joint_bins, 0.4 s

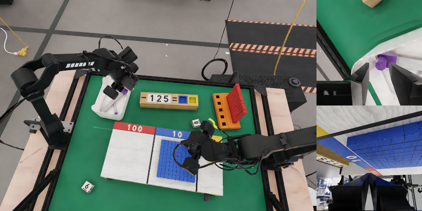R joints 12 84 50 -12 25 23, -1 -69 138, 31 70 -65, -92 39 -1, 0. L joints 46 104 71 -45 -4 77, 275 210 67, 19 -11 -98, -84 50 -22, 25. Camera -198 21 824, 45 3 -89, 9 -100 2

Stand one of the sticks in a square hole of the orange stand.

128 128 128 128 128 128 0 128 122 144 106 128 128 84
